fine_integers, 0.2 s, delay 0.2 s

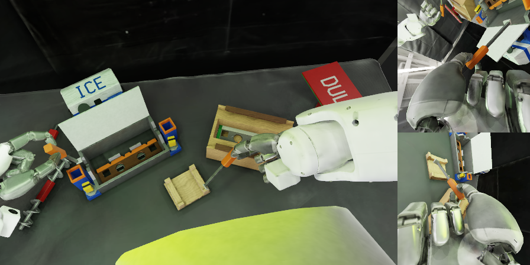R 408 -79 155, 14 83 -55, 0 55 84, 14, tips -43 -83 196, -42 -104 195, -25 -78 96, -5 -80 91, 14 -87 81. L 459 287 201, 35 -84 -42, 93 35 8, 14, tips -43 83 193, -43 105 193, -26 76 99, -5 79 94, 13 84 83. Camera 167 43 784, 44 -7 -90, -16 -99 0
40835,-7913,15524,1031,26602,14335,1357,-4331,-8268,19583,-4194,-10350,19492,-2482,-7768,9618,-462,-8041,9066,1356,-8699,8149,45861,28729,20136,12293,16736,-6820,1351,-4337,8277,19285,-4299,10517,19292,-2632,7648,9872,-529,7907,9372,1338,8444,8334

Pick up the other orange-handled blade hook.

46946,-6681,16668,-3473,25384,13145,0,-4329,-8268,19583,-4190,-10341,19488,-2482,-7768,9618,-467,-8048,9059,1356,-8699,8148,45854,28710,20115,12294,16729,-6821,0,-4344,8266,19292,-4289,10491,19280,-2631,7646,9874,-524,7898,9383,1338,8445,8333
